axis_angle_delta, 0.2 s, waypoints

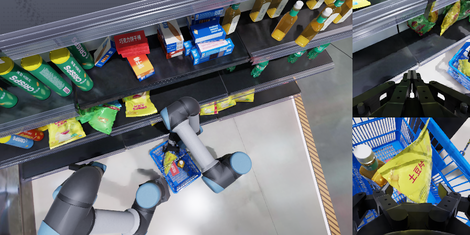R 248 78 208, -49 32 -81, 30 94 19, 78. L 284 569 629, 53 -31 -78, -50 -87 0, 1. Camera 0 104 1894, 31 -10 -95, -31 -95 0

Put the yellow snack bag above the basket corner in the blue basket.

right position: 1.4 -0.9 2.9; rotation: -0.19 -0.72 -0.67 0.2; gripper: 7.8
left position: 0.0 0.0 0.0; rotation: 0.36 -0.43 0.82 0.1; gripper: 0.0
